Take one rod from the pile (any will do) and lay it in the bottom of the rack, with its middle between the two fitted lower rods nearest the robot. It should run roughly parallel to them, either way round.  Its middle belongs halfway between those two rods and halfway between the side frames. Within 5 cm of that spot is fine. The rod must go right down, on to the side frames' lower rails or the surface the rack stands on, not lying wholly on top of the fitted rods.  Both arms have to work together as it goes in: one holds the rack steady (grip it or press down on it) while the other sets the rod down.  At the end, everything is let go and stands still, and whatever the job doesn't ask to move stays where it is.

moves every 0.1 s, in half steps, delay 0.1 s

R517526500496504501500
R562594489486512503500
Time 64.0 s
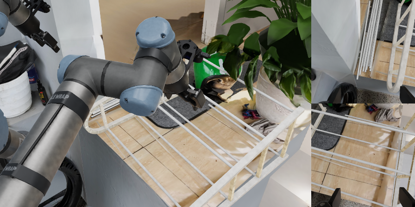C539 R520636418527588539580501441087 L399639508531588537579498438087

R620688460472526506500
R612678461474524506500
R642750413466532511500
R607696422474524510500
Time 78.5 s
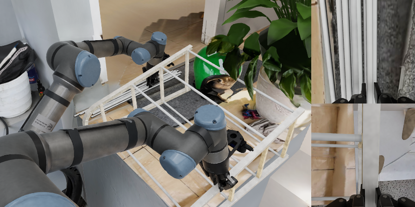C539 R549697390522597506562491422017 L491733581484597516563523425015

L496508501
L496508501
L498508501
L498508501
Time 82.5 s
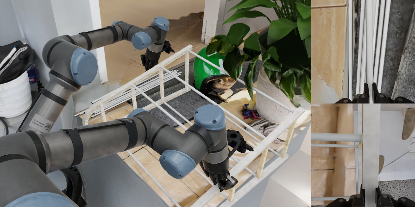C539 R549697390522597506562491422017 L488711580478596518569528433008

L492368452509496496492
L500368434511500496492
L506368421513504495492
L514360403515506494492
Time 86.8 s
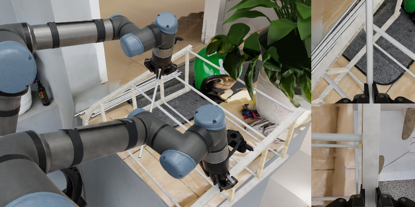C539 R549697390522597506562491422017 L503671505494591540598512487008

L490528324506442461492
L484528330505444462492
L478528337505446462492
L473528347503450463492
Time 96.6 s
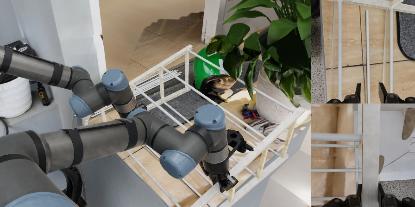C539 R549697390522597506562491422041 L481703464517594531575467558030

R497464499500500500512
R493430498
R490402497
R488388496
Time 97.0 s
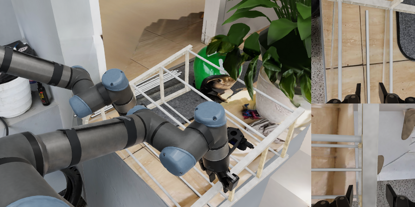C539 R549692390522597506562491422053 L481703464517594531575467558030

R488382496
R490410497
R495438498
R497464499
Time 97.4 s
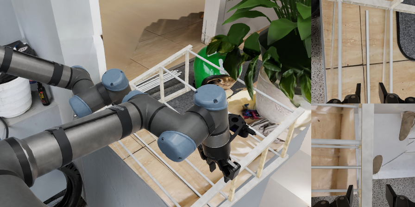C539 R547681389522597506562491422053 L481703464517594531575467558030

R499482498
R500490500
R500496500
hold
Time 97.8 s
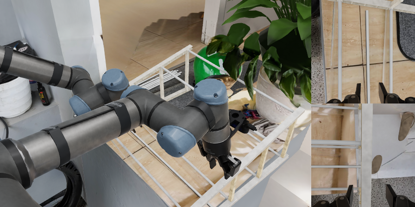C539 R547678389522597506562491422053 L481703464517594531575467558030

hold
hold
hold
hold
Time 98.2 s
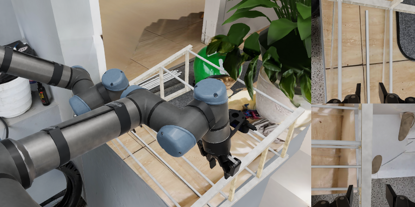C539 R547678389522597506562491422053 L481703464517594531575467558030

hold
hold
hold
hold
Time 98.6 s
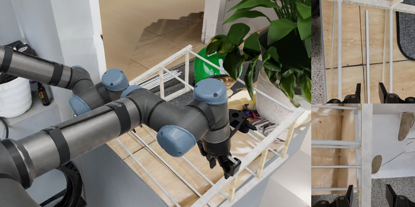C539 R547678389522597506562491422053 L481703464517594531575467558030

hold
hold
hold
hold
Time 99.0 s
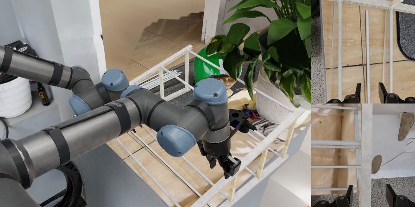C539 R547678389522597506562491422053 L481703464517594531575467558030

done
